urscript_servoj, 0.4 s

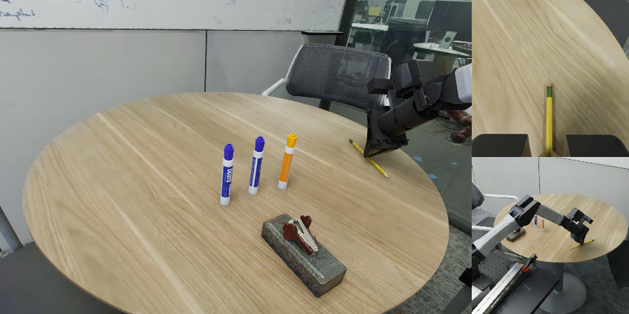R joints -21 155 117 -7 3 4, 587 -228 13, 64 -30 -71, -43 -90 -1, 5. Camera 268 403 334, 71 -50 -51, -53 -84 8
servoj([-0.3599, 2.7012, 2.0415, -0.1307, 0.0519, 0.0653])
rq_move(239)

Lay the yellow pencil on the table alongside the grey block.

servoj([-0.3484, 2.5771, 1.9475, -0.1094, 0.0591, 0.0571])
rq_move(255)
